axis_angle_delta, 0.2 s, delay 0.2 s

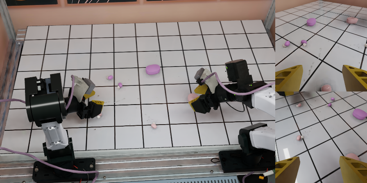R 191 -143 129, 39 74 -54, 88 -47 -2, 60. L 246 198 83, 50 -80 -33, -85 -53 3, 54. Camera -672 116 1124, 67 -5 -74, -7 -100 0

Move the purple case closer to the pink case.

right position: 2.7 3.7 -1.9; rotation: -0.09 0.42 -0.90 5.3; gripper: 6.2
left position: 5.5 -3.6 -0.3; rotation: 1.00 0.05 0.01 2.0; gripper: 5.4
